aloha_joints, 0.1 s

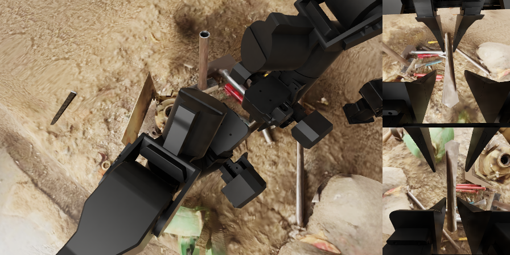R joints 11 101 101 -73 -8 -20, 128 -114 203, -3 30 -95, 100 -2 -3, 16. L joints -10 111 97 -30 14 13, 129 -45 200, -1 -74 -67, -100 2 0, 56. Camera 63 101 592, 33 -24 -91, -61 -79 -1
[-0.180, 1.932, 1.693, -0.528, 0.247, 0.230, 0.66, 0.188, 1.771, 1.756, -1.282, -0.138, -0.355, 0.19]

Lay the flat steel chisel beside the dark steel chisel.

[-0.180, 1.932, 1.690, -0.525, 0.247, 0.230, 0.13, 0.187, 1.770, 1.755, -1.281, -0.141, -0.356, 0.00]
